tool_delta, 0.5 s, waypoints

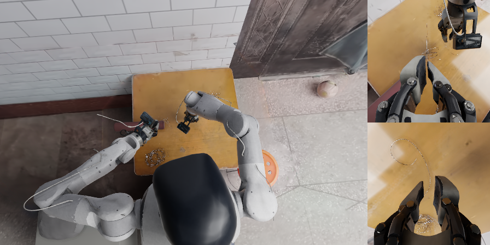R 25 1271 419, -10 99 -8, -80 -3 60, 15. L -148 1097 344, 58 47 67, 75 0 -66, 1. Camera 1327, -1 95 30, 100 1 0

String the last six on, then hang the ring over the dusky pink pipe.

R499503519504490483501 L500500500500500500499
